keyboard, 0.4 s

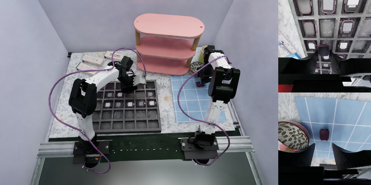R 387 872 613, 26 96 6, 6 5 -100, 63. L -92 858 536, 37 93 6, 1 6 -100, 41. Camera 938, -3 86 51, 100 3 0

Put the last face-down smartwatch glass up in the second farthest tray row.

R> d2 f5 w5 k1 e1 l1 L> f6 k1 j1 x12
